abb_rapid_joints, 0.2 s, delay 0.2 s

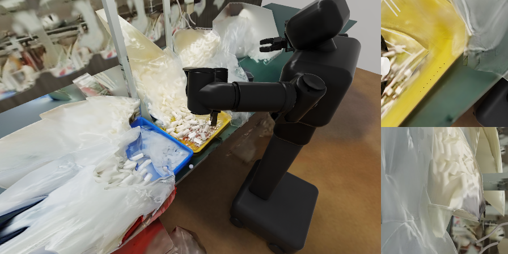R joints 8 -11 -57 -138 -2 54 76, 370 -449 219, 90 34 -27, 35 -94 0, 94. L joints 73 136 53 -130 3 28 -60, 330 131 25, -1 0 -100, -59 81 1, 31. Camera -10 805 765, 41 -56 -72, -81 -59 0
T_ROB_R: MoveAbsJ [8.1,-11.2,-56.7,-138.1,-2.2,54.2,76.2], vmax, fine, tool0;
T_ROB_R: g_MoveTo 94.4;
T_ROB_L: MoveAbsJ [72.7,135.5,53.3,-130.4,3.2,27.7,-60.0], vmax, fine, tool0;
T_ROB_L: g_MoveTo 31.2;

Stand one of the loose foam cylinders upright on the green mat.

T_ROB_L: MoveAbsJ [73.1,135.7,53.1,-130.1,2.9,27.8,-59.7], vmax, fine, tool0;
T_ROB_L: g_MoveTo 31.3;
